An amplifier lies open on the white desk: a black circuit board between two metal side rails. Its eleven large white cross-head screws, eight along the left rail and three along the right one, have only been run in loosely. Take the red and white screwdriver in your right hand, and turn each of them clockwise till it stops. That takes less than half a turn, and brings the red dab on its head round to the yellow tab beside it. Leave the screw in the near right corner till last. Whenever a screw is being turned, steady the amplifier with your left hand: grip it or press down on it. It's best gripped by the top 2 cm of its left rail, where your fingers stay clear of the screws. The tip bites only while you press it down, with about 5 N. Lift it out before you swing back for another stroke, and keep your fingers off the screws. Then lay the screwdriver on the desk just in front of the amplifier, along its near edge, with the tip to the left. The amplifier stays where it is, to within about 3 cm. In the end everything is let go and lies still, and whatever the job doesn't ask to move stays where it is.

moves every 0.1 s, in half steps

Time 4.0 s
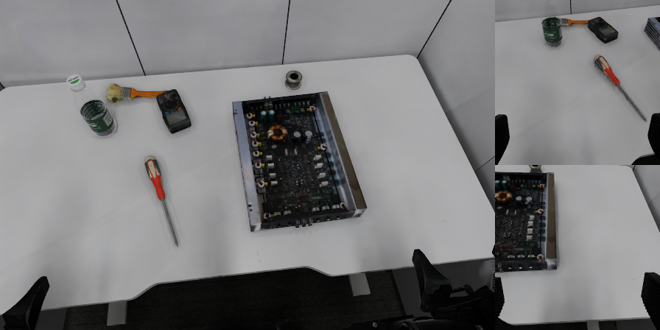C561 R577615280500554584599491506099 L426616270505552585600501493100

R480502522490490505460
R460504547479480510460
R462502545481480510460
R454498550481480510474
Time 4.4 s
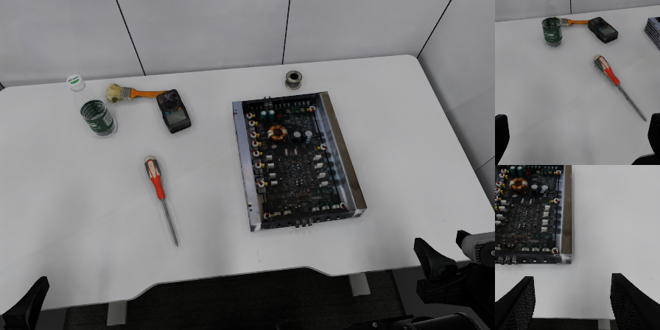C561 R572618285490563577599496516048 L426616270505552585600501493100

R445496553479482508487
R445496553479484506500
R437498553479484506500
R431502552480484504500
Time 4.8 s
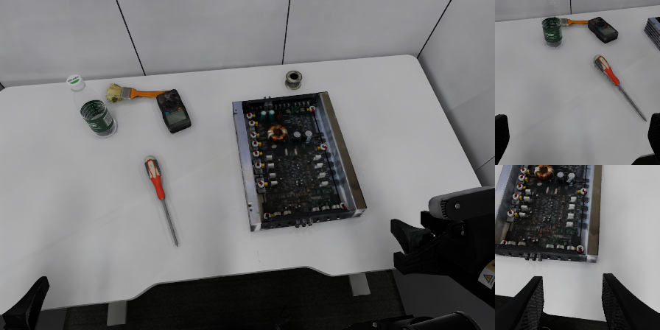C561 R563619293479573565596504526041 L426616270505552585600501493100

R425504556478486502500
R450500544488494501500
R450500544490494499500
R436504541488492499500
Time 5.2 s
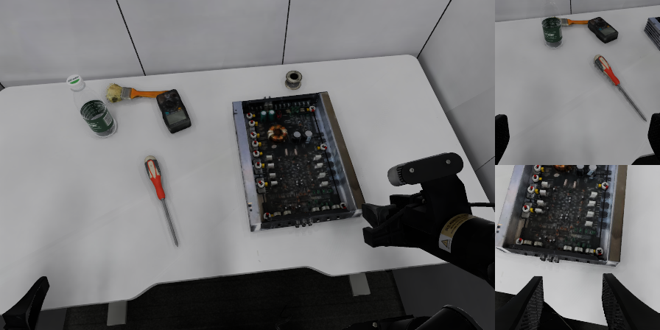C561 R554621300477580556595506530041 L426616270505552585600501493100

R422506545484490501500
R441502535490494501500
R441504535492494499500
R429508534490494499500
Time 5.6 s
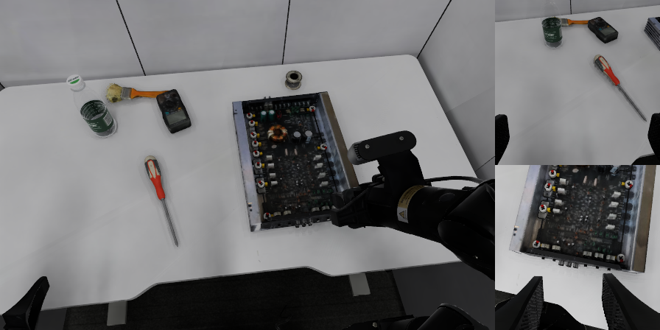C561 R544622305475584548594508533041 L426616270505552585600501493100

R416510539488494499500
R437506531492496499500
R437508529494496499500
R431512530492494499500
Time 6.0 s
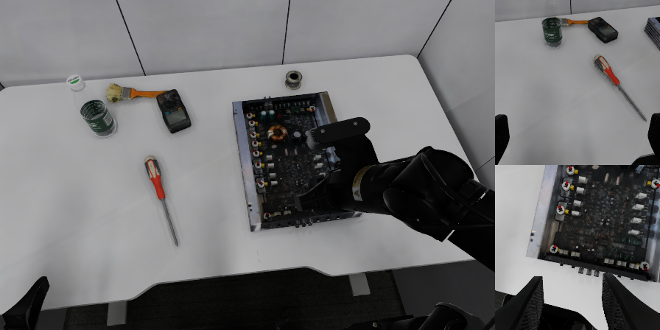C561 R533625309476588541593510535041 L426616270505552585600501493100

R419514535492494499500
R435508527494496499500
R432510522494496499500
R426514524494496499500
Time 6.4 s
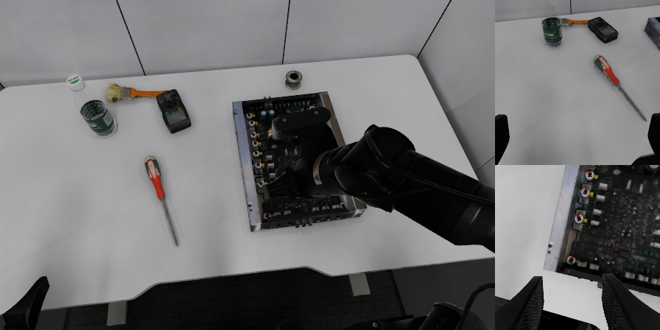C561 R522628314476590536593510536041 L426616270505552585600501493100

R416518525492496499500
R436514519
R432514518496498502500
R426518520496498502500
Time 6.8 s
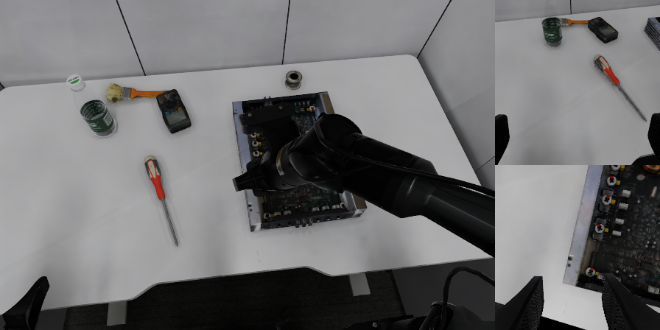C561 R512631317477592532592510537041 L426616270505552585600501493100

R412522521494496501500
R432516516
R433518514496498502500
R427520514494498501500
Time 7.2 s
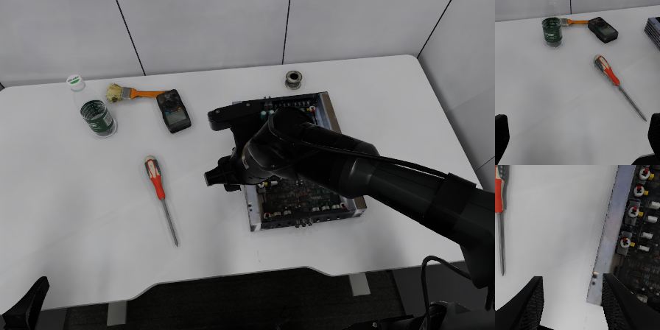C561 R501635320476593530592511538041 L426616270505552585600501493100

R414526515494498501500
R435522508
R437524507494498499500
R433528508494498497500
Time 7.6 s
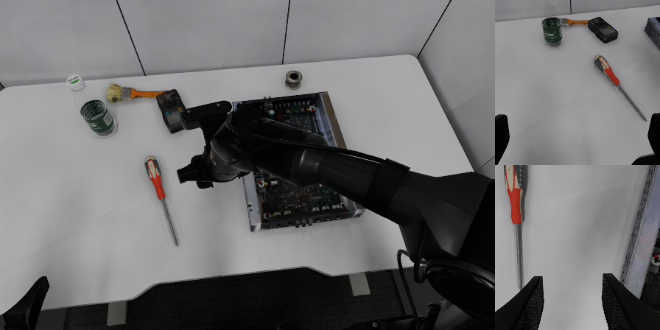C561 R489639323476593527591512539041 L426616270505552585600501493100

R421532511492498497500
R439526505494498499500
R442530503494498499500
R435534504494498499500
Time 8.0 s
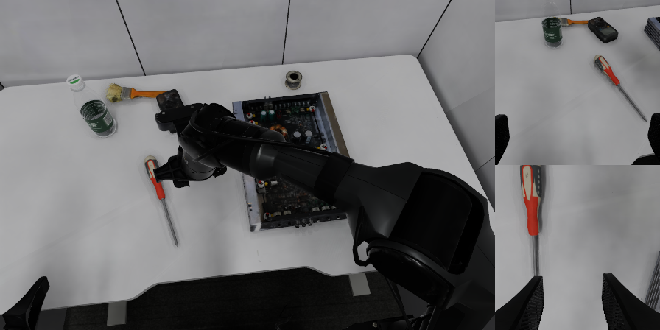C561 R479644325476594524591513539041 L426616270505552585600501493100

R423540507492498499500
R444532503494500497500
R448538502492500497500
R444544503492500497500
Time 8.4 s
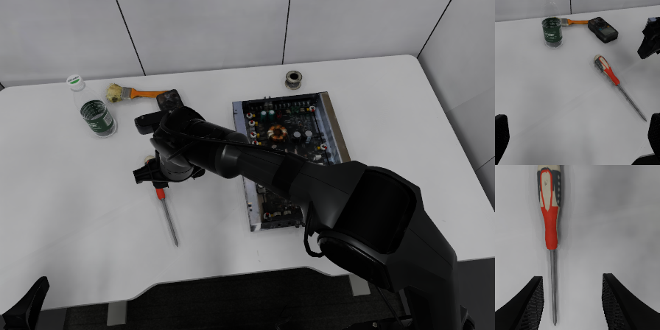C561 R469650327477595521591514539041 L426616270505552585600501493100

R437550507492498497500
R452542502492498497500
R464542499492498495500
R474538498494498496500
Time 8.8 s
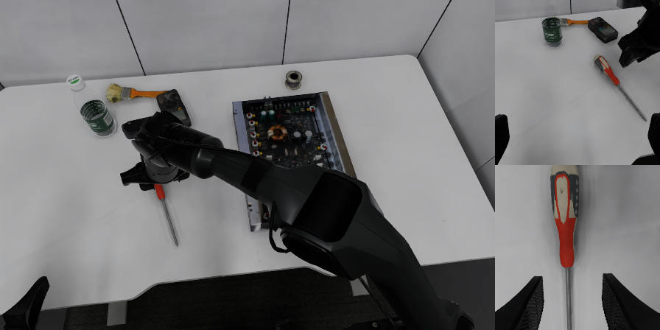C561 R461658329478596518591514539041 L426616270505552585600501493100

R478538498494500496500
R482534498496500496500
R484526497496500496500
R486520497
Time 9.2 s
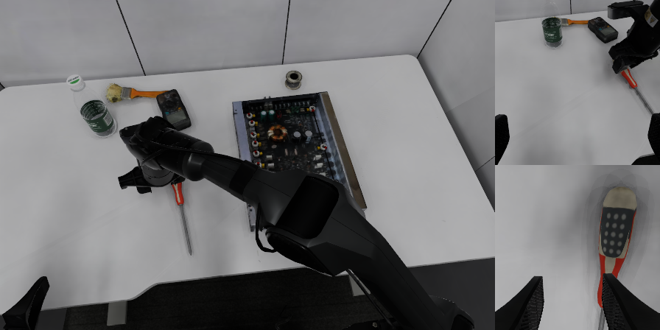C561 R459664329480597516591513538041 L426616270505552585600501493100

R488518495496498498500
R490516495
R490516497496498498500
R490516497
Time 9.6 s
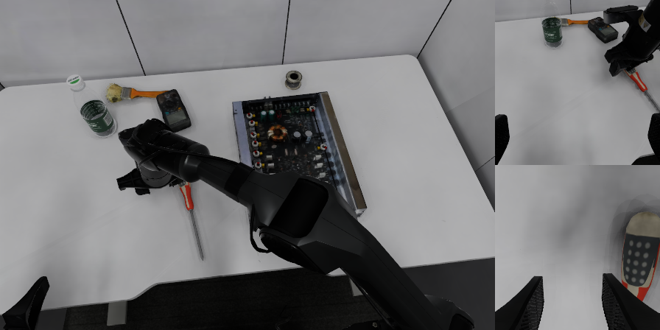C561 R457666330480597515592513538041 L426616270505552585600501493100

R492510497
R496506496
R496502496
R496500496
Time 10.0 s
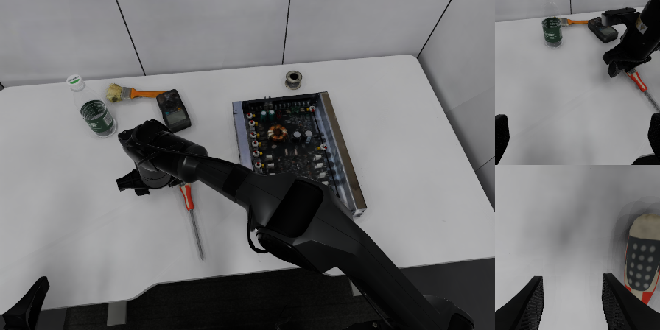C561 R457668330481597514592512538040 L426616270505552585600501493100

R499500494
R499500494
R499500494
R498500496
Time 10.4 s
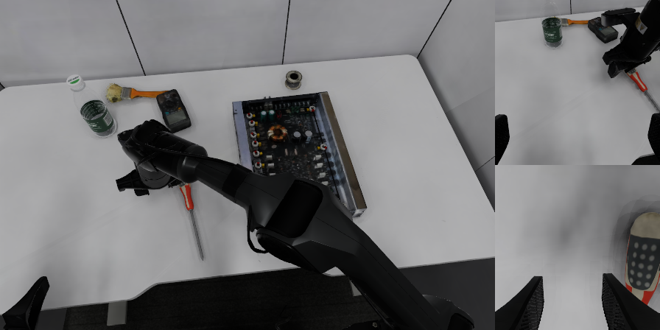C561 R457668329481597514592512538040 L426616270505552585600501493100

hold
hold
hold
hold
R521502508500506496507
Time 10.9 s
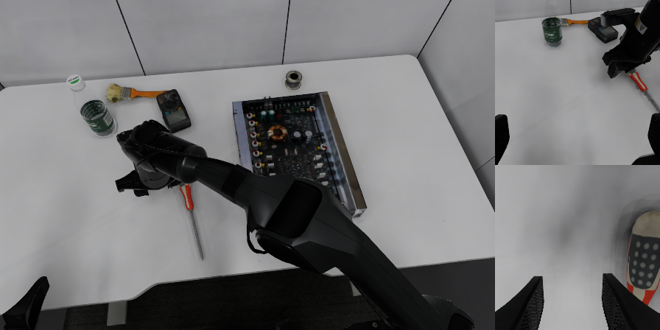C561 R457668329481597514591512538042 L426616270505552585600501493100

R543504516503510492507
R560506521503514490505
R566498530505516492500
R559492535508516495500
